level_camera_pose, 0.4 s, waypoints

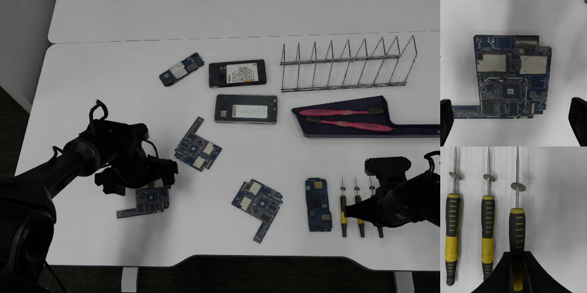R 254 816 215, 0 99 14, 100 -1 2, 9. L -226 802 284, 0 100 -2, 99 1 13, 94. Camera 858, -7 91 42, 100 8 0
R564704304500599514600499502009 L443701321500600498599501513094

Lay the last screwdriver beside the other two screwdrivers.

R565710305501599516600499495003 L443700321499600498599501513094
